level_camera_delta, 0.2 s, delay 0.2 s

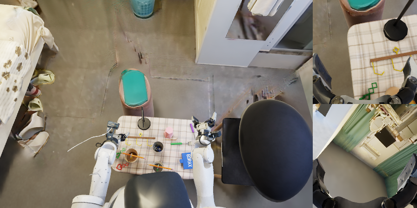R 296 1066 439, 18 7 98, -72 69 8, 126. L -218 1254 397, 16 58 79, 98 0 -20, 126. Camera 1433, 2 91 42, 100 -2 0

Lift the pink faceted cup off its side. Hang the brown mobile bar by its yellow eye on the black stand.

R470581492468496535500
